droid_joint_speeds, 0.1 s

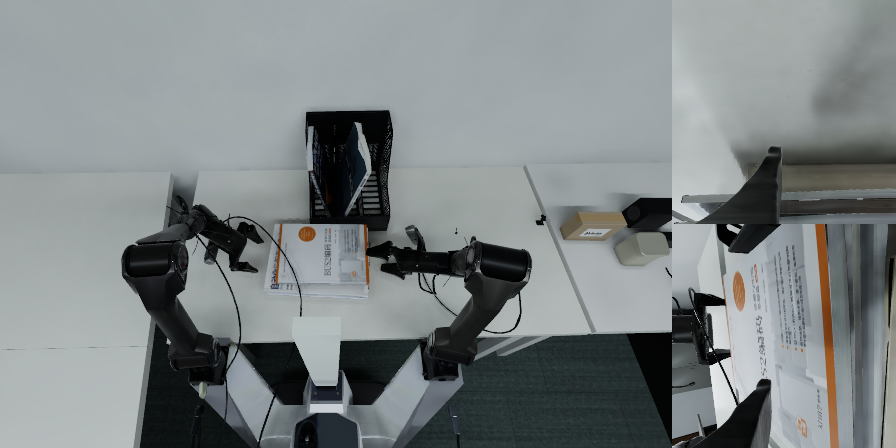R joints -12 101 -25 85 62 -74, 254 -154 75, 28 84 -47, -6 -47 -88, 99. L joints 5 106 -55 -38 57 -56, 288 202 45, -7 -49 -87, 99 -10 -2, 87. Camera -157 -16 976, 51 -2 -86, -2 -100 1

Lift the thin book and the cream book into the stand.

[0.37, 0.12, -0.01, 0.42, -0.10, -0.13, 0.00, -0.32, 0.05, 0.02, -0.14, -0.19, -0.14, 0.14]
